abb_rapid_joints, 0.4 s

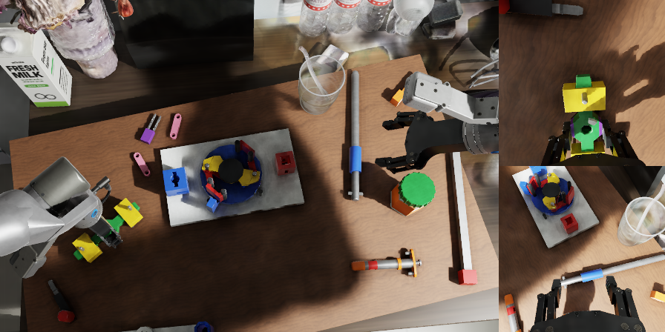R joints 64 83 -80 -101 50 21 45, 420 -266 237, 32 59 -74, 88 -47 0, 58. L joints -96 38 131 -87 106 -50 20, 422 223 89, 0 -1 -100, 87 50 -1, 39. Camera 169 19 1042, 31 -7 -95, -23 -97 0
T_ROB_R: MoveAbsJ [63.7,82.7,-80.0,-100.8,50.5,20.7,44.6], vmax, fine, tool0;
T_ROB_R: g_MoveTo 57.9;
T_ROB_L: MoveAbsJ [-96.3,37.9,131.2,-86.5,105.7,-50.4,19.5], vmax, fine, tool0;
T_ROB_L: g_MoveTo 38.9;

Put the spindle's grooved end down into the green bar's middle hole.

T_ROB_R: g_MoveTo 58.9;
T_ROB_L: MoveAbsJ [-98.8,38.5,131.4,-88.5,106.2,-51.5,20.8], vmax, fine, tool0;
T_ROB_L: g_MoveTo 27.0;
